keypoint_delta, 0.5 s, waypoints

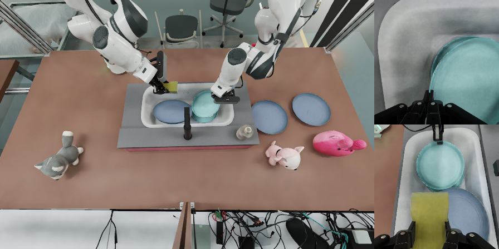R -113 624 428, 44 89 10, 3 9 -100, 44. L 185 775 430, 1 100 1, -100 1 1, 3. Camera 937, -2 94 34, 100 2 0

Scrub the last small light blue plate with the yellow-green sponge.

R501501501500504462498497539 L511538501502499495493499496
